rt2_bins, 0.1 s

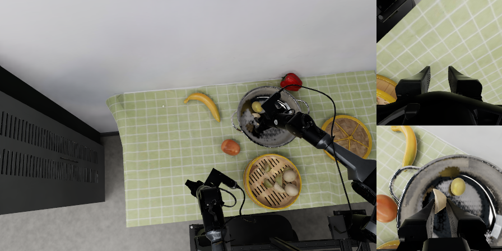R 448 32 85, 38 27 -88, 58 -81 1, 22. L 175 299 131, 9 1 -100, 59 80 6, 29. Camera 179 356 1058, 26 -3 -97, -9 -100 0

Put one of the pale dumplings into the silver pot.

0 129 127 120 126 131 128 226 128 128 128 128 128 128 178
